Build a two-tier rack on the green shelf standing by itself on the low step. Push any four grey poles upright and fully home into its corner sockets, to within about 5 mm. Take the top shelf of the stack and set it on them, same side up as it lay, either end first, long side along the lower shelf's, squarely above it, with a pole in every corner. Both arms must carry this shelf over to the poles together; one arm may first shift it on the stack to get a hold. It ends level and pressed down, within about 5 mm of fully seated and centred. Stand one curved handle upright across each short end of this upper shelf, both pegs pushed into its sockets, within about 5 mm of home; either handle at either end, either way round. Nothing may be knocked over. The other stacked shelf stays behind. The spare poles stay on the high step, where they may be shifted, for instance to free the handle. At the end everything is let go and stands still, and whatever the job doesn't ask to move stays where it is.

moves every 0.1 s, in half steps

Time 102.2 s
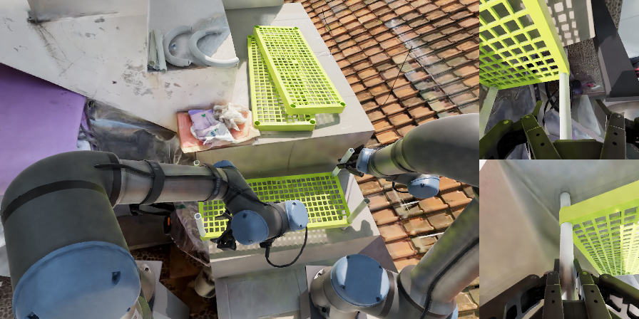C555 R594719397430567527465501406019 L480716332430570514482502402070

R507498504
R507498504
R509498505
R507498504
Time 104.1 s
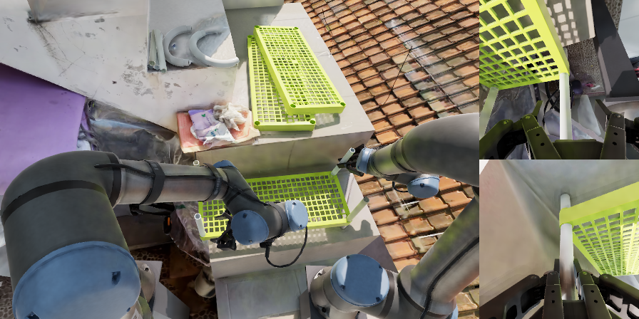C555 R594719398431567527465502406019 L480716332430570514482502402070

R495500502
R493500501496500500490
R494498503
R495500504496500500490
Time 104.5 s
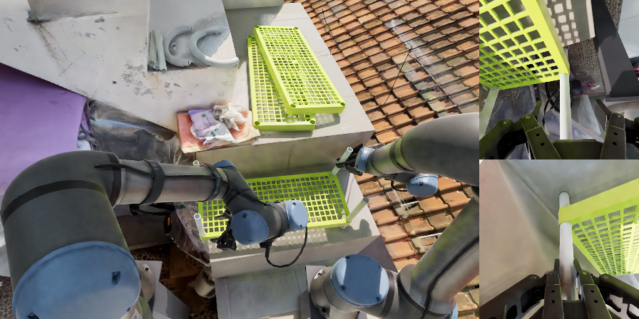C555 R593719398430567526465500406019 L480716332430570514482502402070

R500500504494500499490
R500498504
R500498504
R500498504496500498490
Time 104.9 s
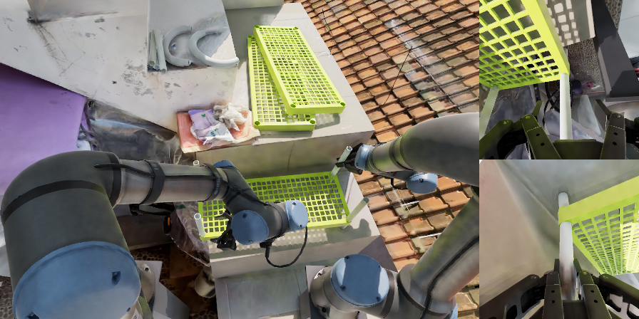C555 R593719398431568524465497406019 L480716332430570514482502402070

R500498504
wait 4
R501498503
R500498504
R502498505497500501490
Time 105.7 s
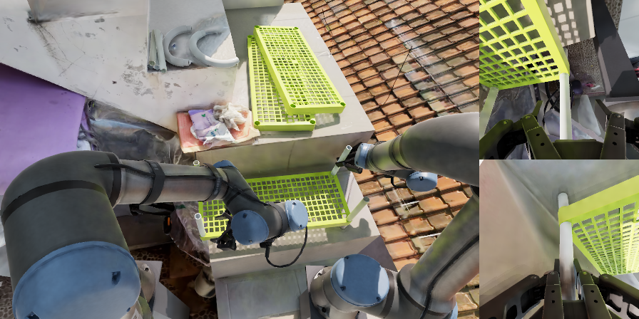C555 R593719399431569523465496406019 L480716332430570514482502402070

R502498505
R504500505
R507500504
R508500502
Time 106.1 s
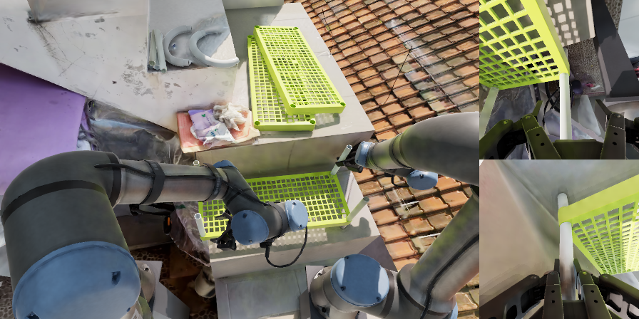C555 R594719399430568522465494406019 L480716332430570514482502402070

R500500500
R500500500
hold
hold
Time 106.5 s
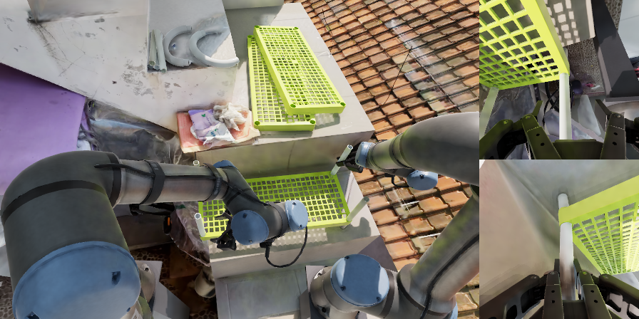C555 R594719399431568522465495406019 L480716332430570514482502402070

hold
R500500500497500501490
R501498503496500500490
R500498504494500499490
R499498506494500499490
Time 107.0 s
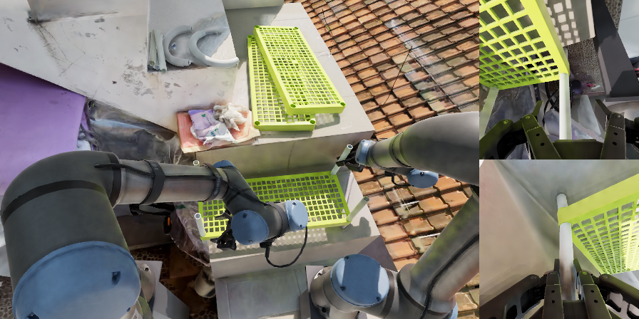C555 R594719400430569520465492407019 L480716332430570514482502402070

R500498504
R500498504494500499490
hold
hold
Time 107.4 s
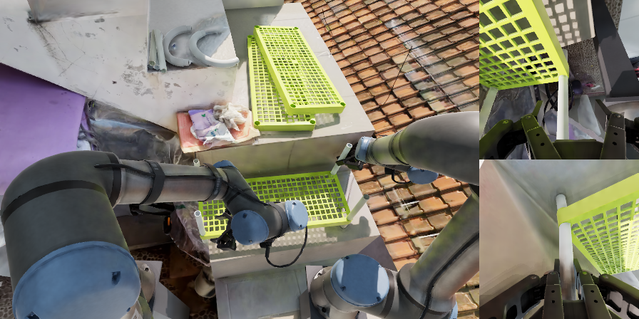C555 R594719400431570518465489407019 L480716332430570514482502402070

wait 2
R502498501
R504498502
R506498501
R504498500
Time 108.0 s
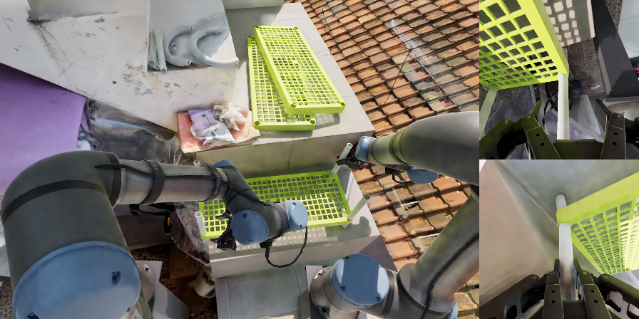C555 R594719401431570518465489407019 L480716332430570514482502402070

R504500500
R504500500
R506500501
R507500499
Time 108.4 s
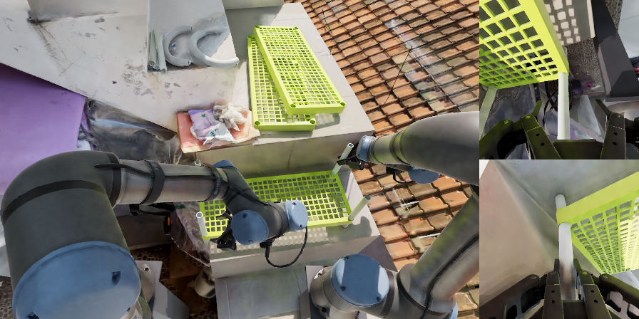C555 R595718400431570518465489407019 L480716332430570514482502402070

R504500500
R505502498
R504502500
R507500499
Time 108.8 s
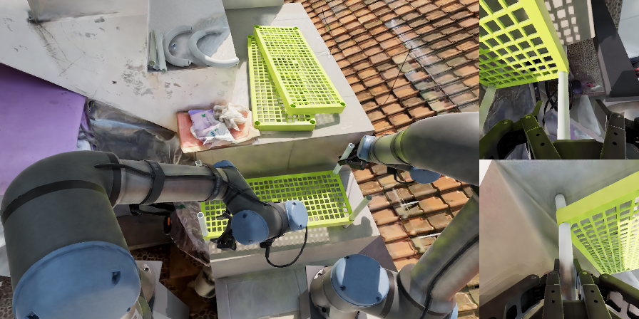C555 R596718400431570518465489407019 L480716332430570514482502402070

R506502501
R506502501
R506502501
R505502498
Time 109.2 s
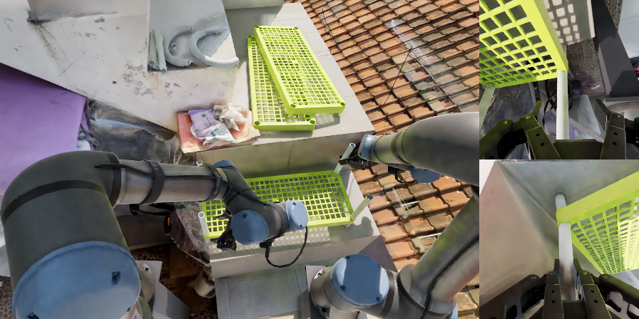C555 R596718401431570518465489407019 L480716332430570514482502402070

R507504499
R504504500
R504504497503500499490
R500504496
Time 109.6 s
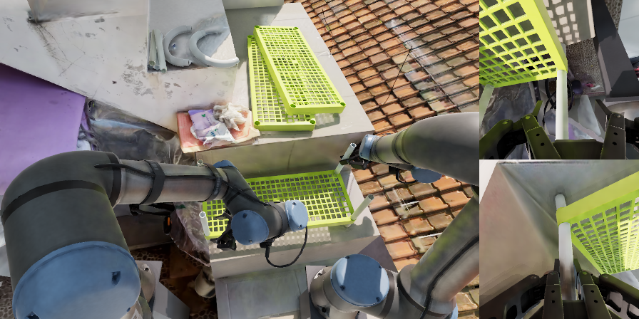C555 R597718401431570518465490407019 L480716332430570514482502402070

R501502494504500500490
R500500496
R500500496504500500490
R500500496
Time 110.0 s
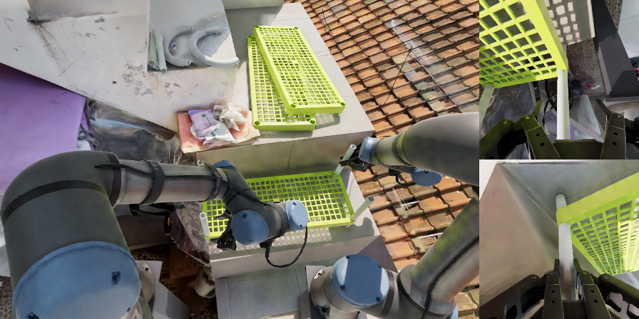C555 R597719400431570520465492407019 L480716332430570514482502402070

R500500496505500498490
R501500494507500499490
R501500494508500497490
R500500496
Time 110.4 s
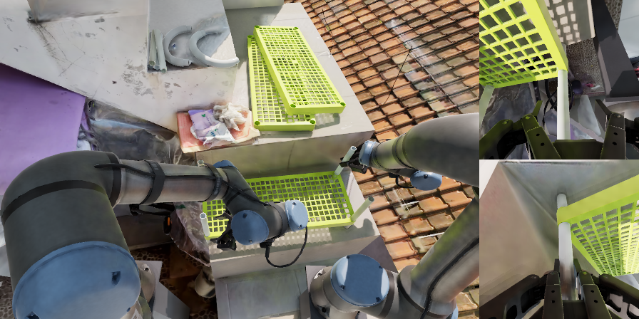C555 R597719399432569523465496406019 L480716332430570514482502402070

R500500496505500498490
R500500496
R498500495507500499490
R500500496505500498490
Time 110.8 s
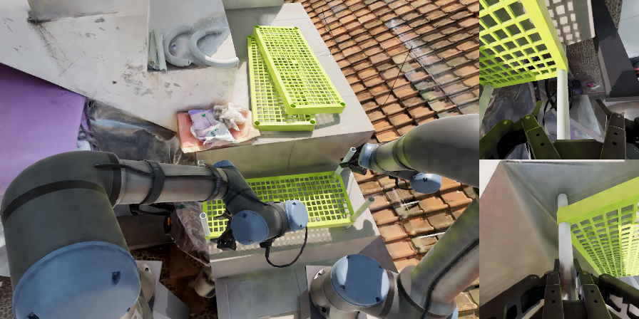C555 R597719398432569525465499406019 L480716332430570514482502402070

R500502496
hold
hold
hold
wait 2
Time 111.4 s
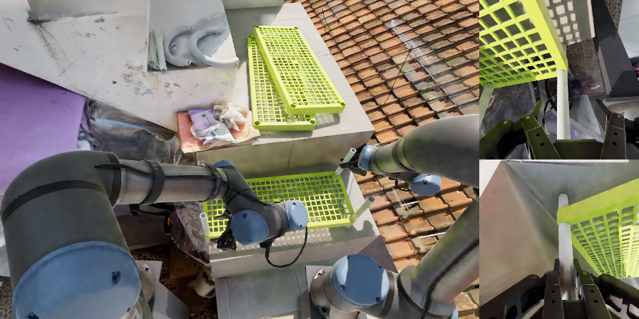C555 R597719398432569526465501406019 L480716332430570514482502402070

R500502500500500500514
R500502500500500500510
R500502500500500500510
hold
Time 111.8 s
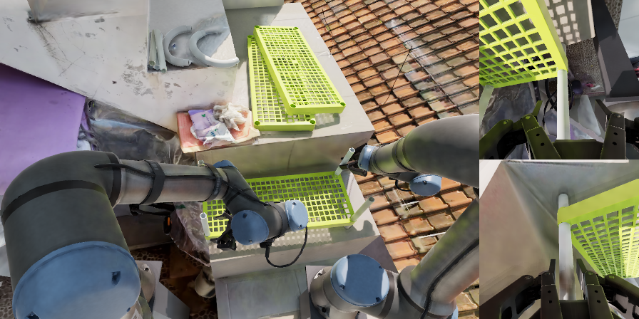C555 R597719398432569526465501406030 L480716332430570514482502402070

hold
hold
hold
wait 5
R514480494500500500516
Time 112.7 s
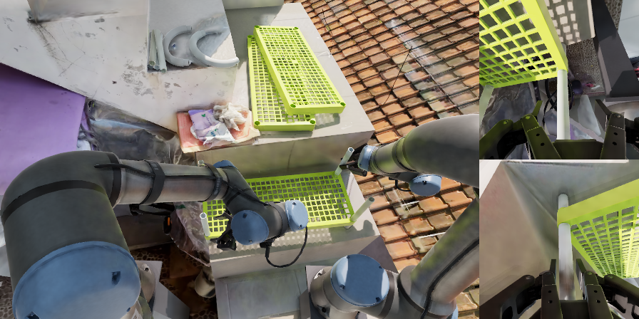C555 R597719397432569526465501406029 L480716332430570514482502402070

R528460490500500500516
R552426482502500501540
R563408479503500499533
R547430484503500499530
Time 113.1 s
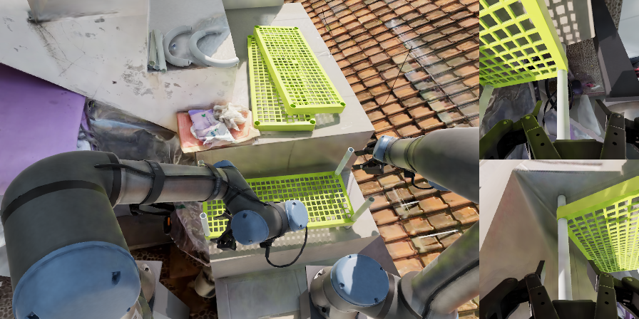C555 R606708394432569526465501406065 L480716332430570514482502402070

R519466494501500498517
R499496502
hold
R501496503
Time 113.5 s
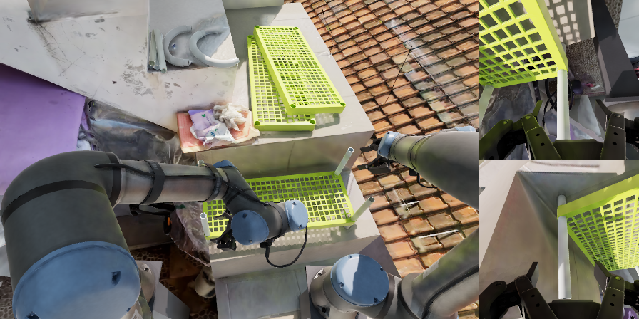C555 R607706394432569526465501406075 L480716332430570514482502402070

R502496501
hold
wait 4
R505464496508498497500
R511394483522494493500
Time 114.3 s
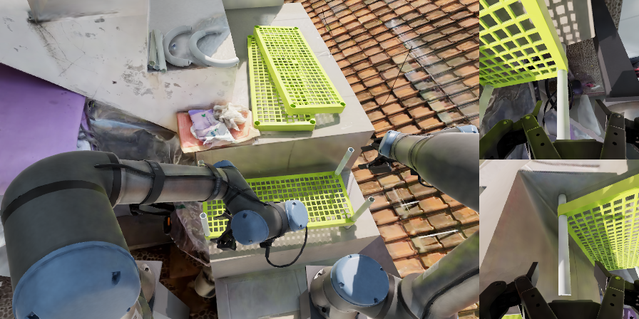C555 R607702393433569527466504406075 L480716332430570514482502402070

R513366475528492490500
R509410482517494493500
R503474495
hold
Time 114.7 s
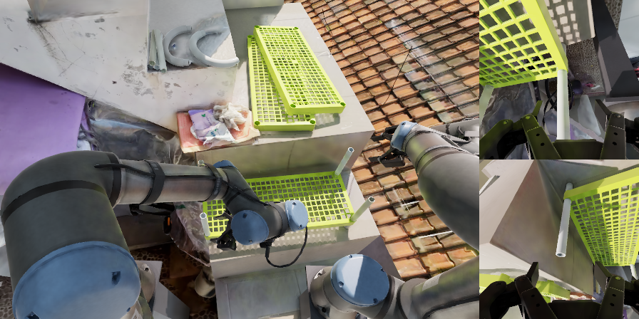C555 R609687390434568532469514406075 L480716332430570514482502402070

hold
hold
hold
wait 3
R503496508503500499500
